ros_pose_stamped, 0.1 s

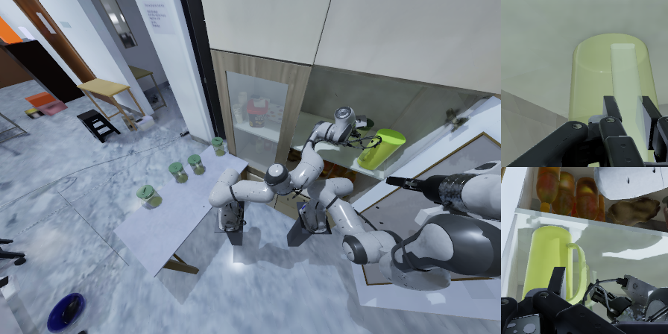R -164 -380 661, 62 -16 -76, 26 97 0, 89. L 345 -506 466, 38 -62 -69, 85 52 0, 21. Camera -454 136 1104, 63 2 -78, 2 -100 -1
right_pose: {position: {x: -0.1636, y: -0.3797, z: 0.6609}, orientation: {x: 0.121, y: 0.931, z: -0.044, w: 0.341}}
right_gripper: {position: 0.0888}
left_pose: {position: {x: 0.3447, y: -0.5060, z: 0.4663}, orientation: {x: 0.449, y: 0.802, z: -0.192, w: 0.344}}
left_gripper: {position: 0.0209}

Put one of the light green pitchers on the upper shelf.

right_pose: {position: {x: -0.1638, y: -0.3797, z: 0.6609}, orientation: {x: 0.121, y: 0.931, z: -0.044, w: 0.341}}
left_pose: {position: {x: 0.3454, y: -0.5037, z: 0.4606}, orientation: {x: 0.453, y: 0.803, z: -0.190, w: 0.337}}
left_gripper: {position: 0.0518}
